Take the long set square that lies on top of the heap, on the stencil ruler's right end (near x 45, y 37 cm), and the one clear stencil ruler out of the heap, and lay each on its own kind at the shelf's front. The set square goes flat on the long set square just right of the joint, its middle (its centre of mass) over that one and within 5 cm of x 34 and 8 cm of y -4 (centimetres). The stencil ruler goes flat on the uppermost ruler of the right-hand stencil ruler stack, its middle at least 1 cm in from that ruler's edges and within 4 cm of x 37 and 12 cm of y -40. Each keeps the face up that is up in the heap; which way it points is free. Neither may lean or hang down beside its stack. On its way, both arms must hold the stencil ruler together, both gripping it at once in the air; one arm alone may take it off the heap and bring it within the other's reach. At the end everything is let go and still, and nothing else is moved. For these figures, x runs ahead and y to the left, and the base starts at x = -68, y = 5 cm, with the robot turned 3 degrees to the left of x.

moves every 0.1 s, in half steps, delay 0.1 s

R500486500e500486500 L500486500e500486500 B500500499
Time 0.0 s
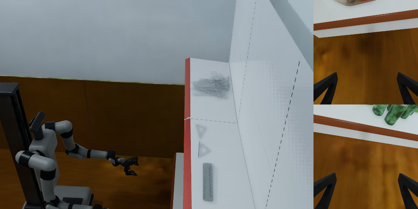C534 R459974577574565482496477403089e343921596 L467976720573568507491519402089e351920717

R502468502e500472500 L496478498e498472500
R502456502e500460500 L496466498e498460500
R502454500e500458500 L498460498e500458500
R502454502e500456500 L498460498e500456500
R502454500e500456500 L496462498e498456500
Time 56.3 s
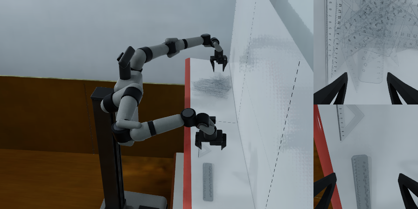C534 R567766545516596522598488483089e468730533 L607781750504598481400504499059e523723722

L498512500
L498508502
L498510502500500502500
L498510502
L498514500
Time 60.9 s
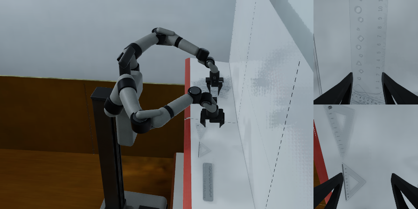C534 R575767591513596523598490484069e488725543 L589776670504597475401508512043e508703721

R505502534 L495496454e513506495
R505504527496500503493 L497496462e512506498
R507504527496502501493e518480519 L497498464498500498500
R506502531e518480519 L493504463
R502498530 L492500459
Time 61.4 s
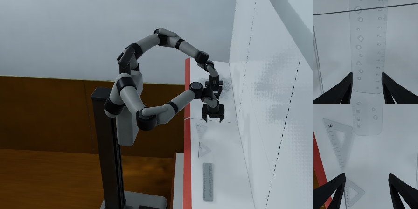C534 R577768599513596523598491484062e493724547 L587776659505597474401509514043e511704718

R502500522 L495498466498502498500
R501504514 L500496480
R502506512 L501496484
R502504512 L501494484
R502504512 L500494480
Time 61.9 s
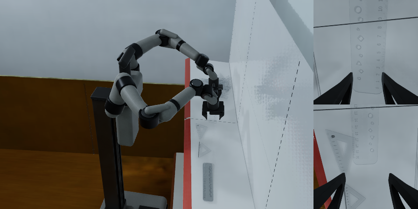C534 R577767603513596524598491484062e496723549 L586777655504597474401508515043e513704717

R503504514e507480513 L500494480497502496500
R502504512e507480513 L500494480
R500500512 L499494484
R499500506 L502494489
L503494493
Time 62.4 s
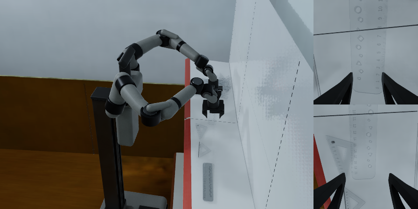C534 R578767607513596523598490484062e497722551 L585777651504596474402509516043e514704716

L503494495
L504492497
L504494497
L504494497
L504494497
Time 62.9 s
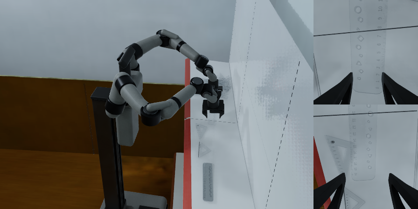C534 R578768606513597522598490484062e498722551 L585777651505596473402509516043e514704715

L502496500
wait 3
R500512500
R502522500
R500526500502498498500
R498526502
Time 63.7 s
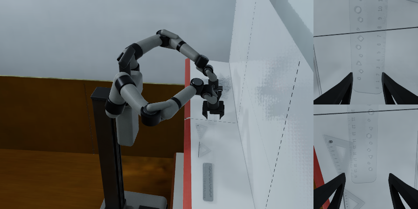C534 R579770606514596522598489483062e498723551 L585776650505596473402510516043e514704715

R496522501
R498516498
R498516500
R498518500
R498516500
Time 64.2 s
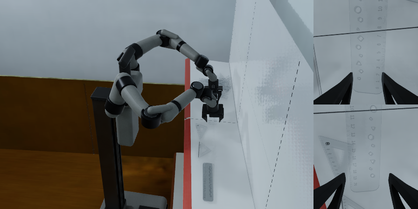C534 R578775607514596523598490483062e498725550 L585776650505596473402510516043e514704715

R500510500500498500475
R500504500500498498475
R500500500500498498487
R500500498500498498495
R500500498500498500495
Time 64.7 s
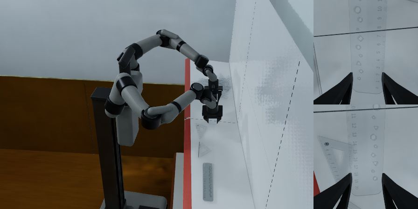C534 R578776607514596523598490484043e498726550 L585776650505596473402510516043e514704715

R500500500500498500495
R500502498498500500505
R502500498
hold
hold
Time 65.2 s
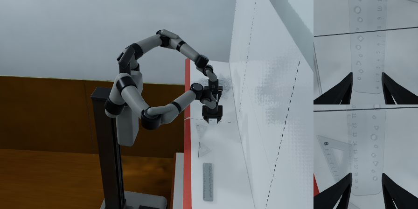C534 R578776607514596523598489484042e497726549 L585776650505596473402510516043e514704715

R498498480 L496498480
R494498460 L494498458
R490498437 L490498439
R488498429 L488496429
R488500427 L488498429
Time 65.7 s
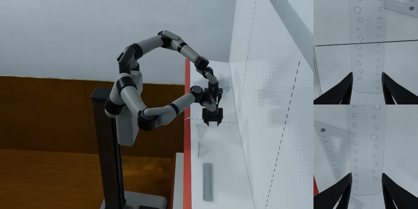C534 R577776597515596522598488485043e492725546 L584776641506596473402510515043e518704711

R486500427 L486498429
R486500429 L486498427498502500520
R486500429 L488498427498502500520
R487500431 L488500427500502500513
R484500430 L491500431
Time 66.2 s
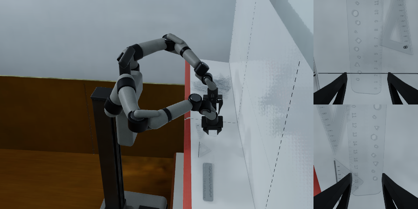C534 R575776580515596521598488486043e482723541 L581776623505596473402510516061e524706702

R484498430 L491488445e522510467
R485498432 L494476460e512504477
R487500431 L497464482
R486502429 L493456493
R490502457 L498466498
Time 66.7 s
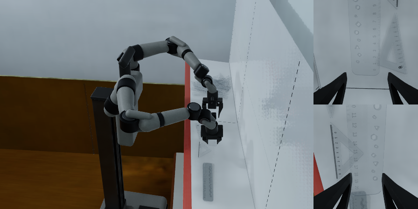C534 R572777562515597521598488486043e475721538 L578771615504596473402509516061e526706696

R489502455 L499470504
R489504445504498499500 L495474515
R489508431 L494470520
R488506449 L497476515
R490504457 L496482513
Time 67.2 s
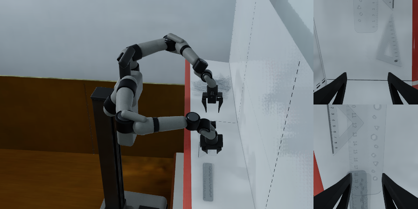C534 R569779547515597521598488484043e471721537 L578765617506596473402510515061e524702698

R490500449 L493484518
R488506429502500500500 L494480524
R488506451 L497484517
R491504455 L498490511
R492502447 L496492509
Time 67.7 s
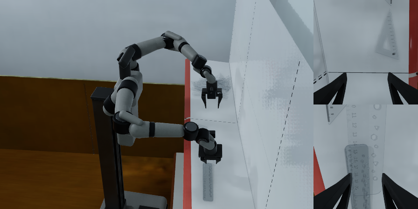C534 R567780536515596522598487487043e469722536 L578762621506596473402510515061e521701700

R490508427 L496492513
R489510455 L498492511
R492506457502498500500 L497496505
R494502446
R490508427
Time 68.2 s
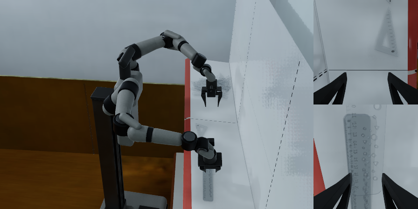C534 R565782521517596522598486488043e470724536 L578761622506596472402510515061e520700702

R490510457
R496506468
R500502467
R495504456
R493508467
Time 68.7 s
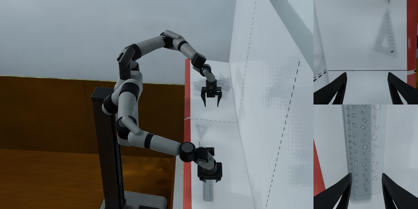C534 R562784507516596522598487487043e473728535 L577761622505596472402510516061e520700702

R498504478
R502502491
R500500490502498500500
R500498488
R500498488
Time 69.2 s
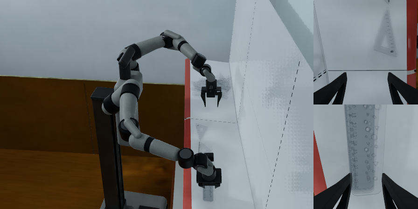C534 R562785503516596522598487487043e475730535 L577761622505596472402510516061e520700702

R500500490e513494506
R500500490e516492507
R504494489
R508486498
R507488503
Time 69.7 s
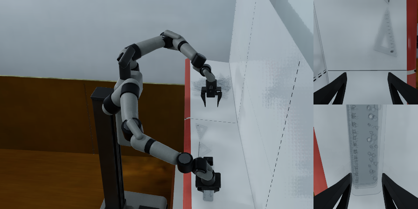C534 R560786499515596522598488487043e478731536 L577761622505596472402510516061e520700702

R505490503
R505490503
R505490503
R505490503
R505492503
R502494502
R502496502
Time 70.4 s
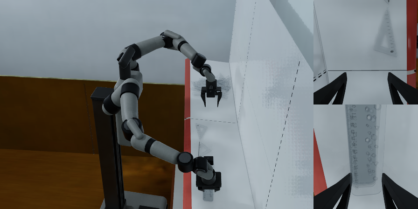C534 R561786499515596522598487488043e478731536 L577761622505596472402510516061e520700702

R500496500
R500496500
R500496500
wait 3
R499502496498502498500
R496506493
R494512489498504498500
R491512487498506498500
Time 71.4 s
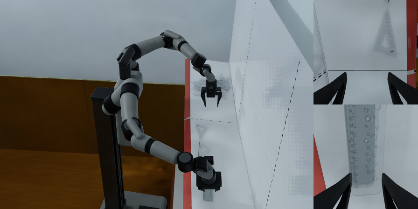C534 R561785499517596522598485487043e478731536 L577761622505596472402510516061e520700702

R490518492
R493520495
R495520497
R496520499e503494504
R498518498e503492504
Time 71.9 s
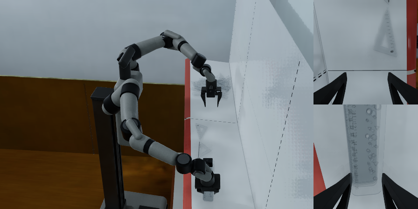C534 R559789497517596521598486485043e477731536 L577761622505596472402510516061e520700702

R500512500
R507506503
R502508500
R502508500
R502508502
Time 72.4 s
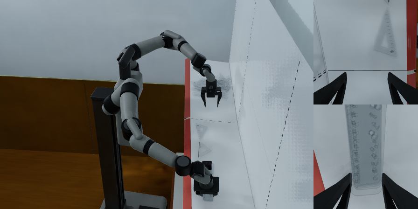C534 R559791497517596521598486485043e478731536 L577761622505596472402510516061e520700702

R500504502
R500504498
R500504498
R498504498
R498504498
R498504498
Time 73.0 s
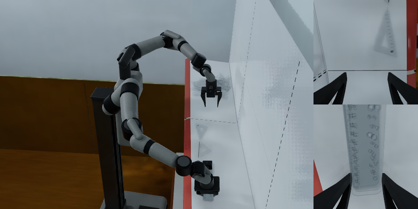C534 R560791497518596521598485485043e478731536 L577761622505596472402510516061e520700702

hold
hold
R498500500500500500514
R498500500500500500510
R498500500500500500509
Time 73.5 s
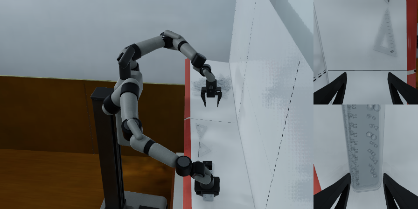C534 R560792497518596521598485485053e478731536 L577761622505596472402510516061e520700702

R500496500
R502474500
R502456500
R500440502
R498430502
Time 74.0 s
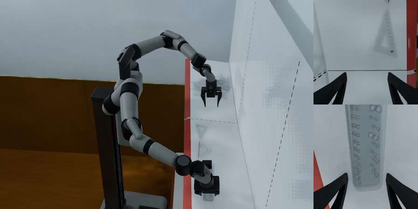C534 R560787498518596521598485486055e476729536 L577761622505596472402510516061e520700702

R485428509
R472430516
R472438514
R475446507
R485468505
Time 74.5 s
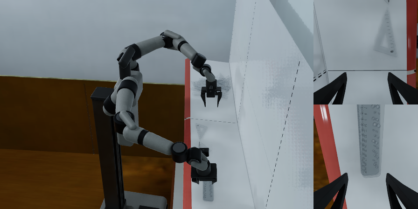C534 R555774501518596521598485486055e469721536 L577761622505596472402510516061e520700702

R494486503
R500494500
R500494502
R502492502
R502492502
R502494500
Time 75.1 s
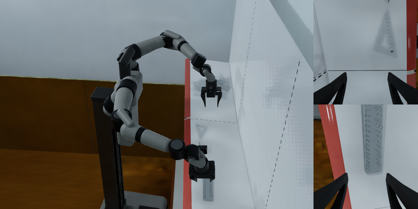C534 R554773501518596520598485485055e467719537 L577761622505596472402510516061e520700702

R502494500
R500494502
R500496500
hold
hold
hold
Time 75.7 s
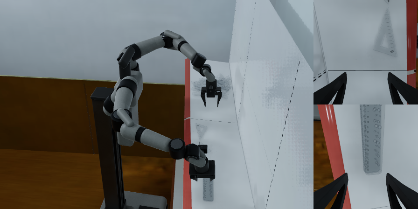C534 R554772502519596521598484485055e467719537 L577761622505596472402510516061e520700702

hold
hold
hold
hold
hold
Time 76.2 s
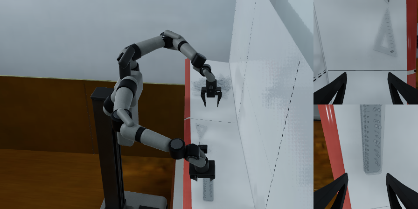C534 R554772502518596521598484485055e467719537 L577761622505596472402510516061e520700702

hold
hold
hold
hold
hold
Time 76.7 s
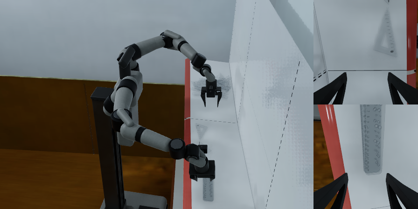C534 R554772502518596521598484485055e467719537 L577761622505596472402510516061e520700702

done
